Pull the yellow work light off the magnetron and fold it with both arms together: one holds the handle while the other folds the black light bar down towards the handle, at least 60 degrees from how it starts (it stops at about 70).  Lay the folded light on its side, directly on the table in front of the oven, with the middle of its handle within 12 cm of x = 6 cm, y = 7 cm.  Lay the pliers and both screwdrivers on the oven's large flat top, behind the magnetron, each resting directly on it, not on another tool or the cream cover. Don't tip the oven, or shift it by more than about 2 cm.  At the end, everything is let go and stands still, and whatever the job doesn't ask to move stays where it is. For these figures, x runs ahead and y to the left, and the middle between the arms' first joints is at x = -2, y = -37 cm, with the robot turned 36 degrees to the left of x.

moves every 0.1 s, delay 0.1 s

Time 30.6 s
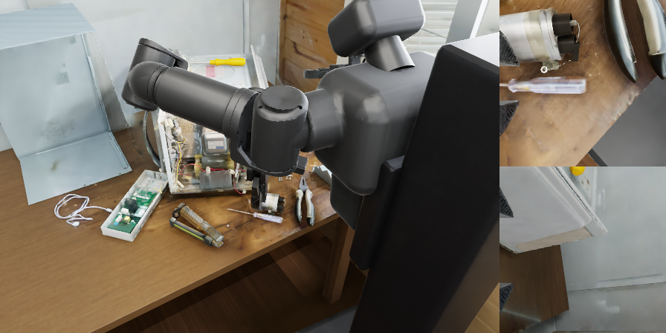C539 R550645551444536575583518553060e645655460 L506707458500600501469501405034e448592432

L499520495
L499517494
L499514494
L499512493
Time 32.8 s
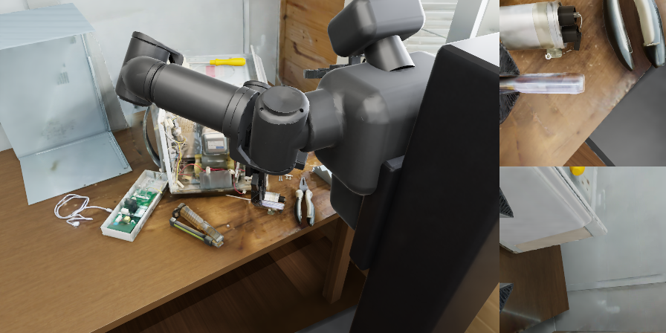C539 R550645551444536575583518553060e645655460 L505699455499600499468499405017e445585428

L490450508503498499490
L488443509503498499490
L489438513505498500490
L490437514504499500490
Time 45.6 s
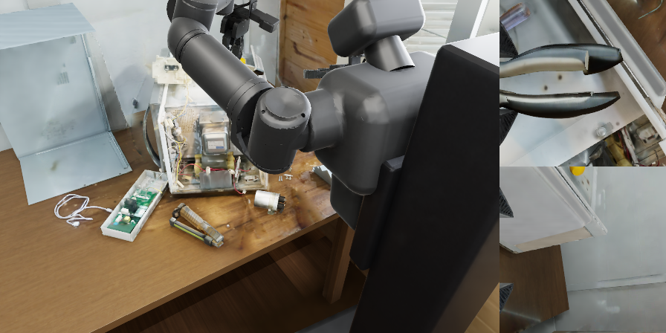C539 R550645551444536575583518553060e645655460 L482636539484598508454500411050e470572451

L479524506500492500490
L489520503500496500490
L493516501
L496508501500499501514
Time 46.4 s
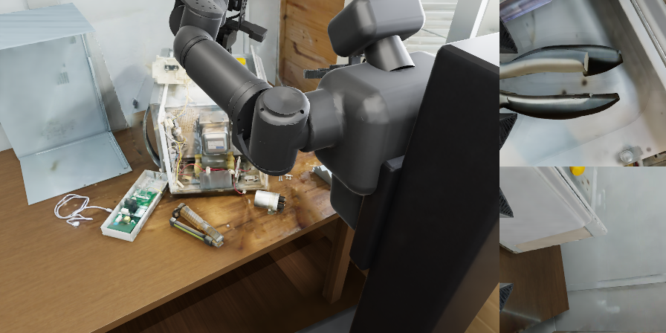C539 R550645551444536575583518553060e645655460 L475645542484598506463500407057e471578453

L498502500
L498502499
L499502499
hold
hold
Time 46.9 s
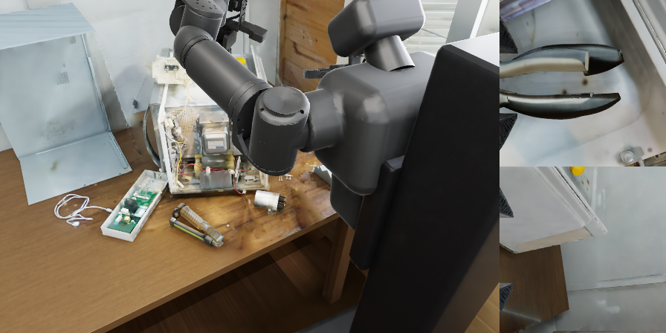C539 R550645551444536575583518553060e645655460 L474645542483598506463500407057e472578453

hold
L501489499
L504477499
L506465499
L507460498
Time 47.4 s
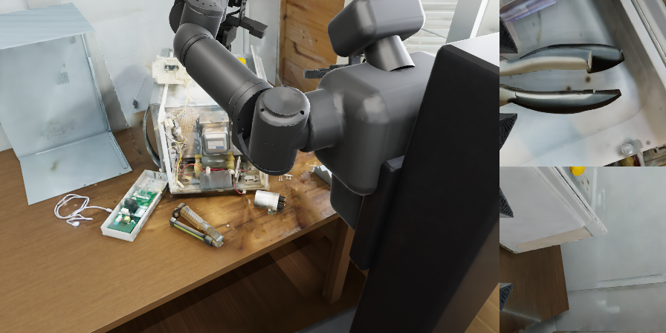C539 R550645551444536575583518553060e645655460 L475640541483598505464499407057e472575453

L506456496501501499523
L506453494501501499523
L505457494501500500531
L505463495501501500520
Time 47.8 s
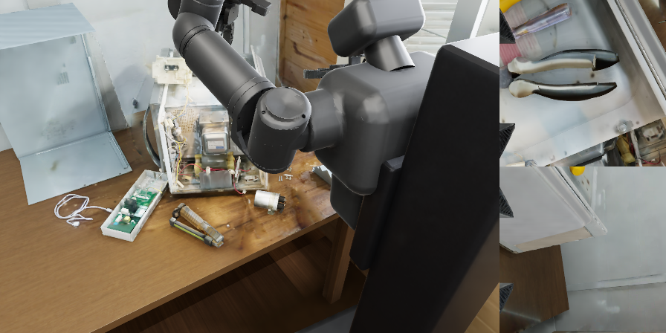C539 R550645551444536575583518553060e645655460 L477624538483598506464499407078e472569451

L504472496501501500519
L503478498501500500511e506483496
L502488499500500500506e506487498
L498494500
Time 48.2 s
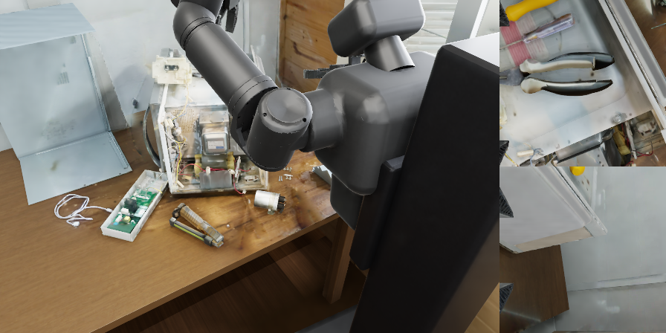C539 R550645551444536575583518553060e645655460 L478614537484599506463500407099e474563450

hold
hold
hold
hold
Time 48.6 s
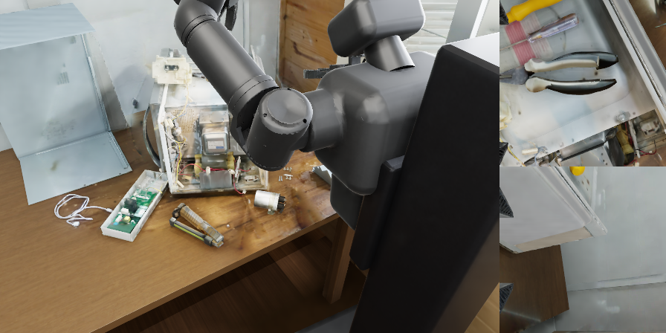C539 R550645551444536575583518553060e645655460 L478613537483598506463500407100e474562450

hold
hold
hold
hold
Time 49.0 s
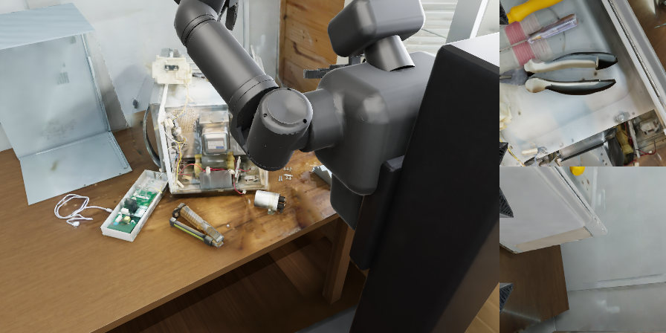C539 R550645551444536575583518553060e645655460 L478613537483598506463500407100e475562450

hold
hold
hold
hold
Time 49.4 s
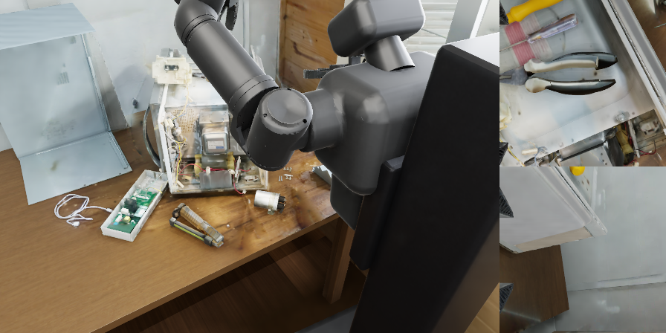C539 R550645551444536575583518553060e645655460 L478613537483598506463500407100e475562450

hold
hold
hold
hold
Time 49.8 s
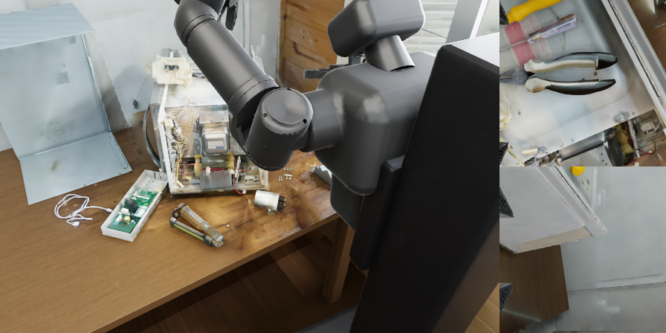C539 R550645551444536575583518553060e645655460 L478613537483598506463500407100e475562450

done
